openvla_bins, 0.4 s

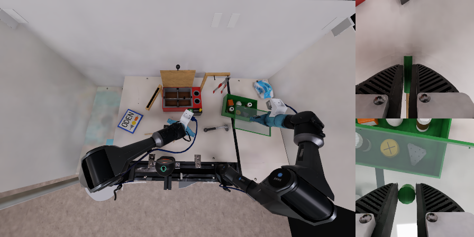R 439 3 605, 0 -5 100, 100 6 0, 20. L 28 52 662, 14 0 99, 86 49 -12, 9. Camera 691, 1 -28 -96

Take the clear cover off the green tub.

136 163 122 128 129 127 17 132 134 126 129 136 154 0
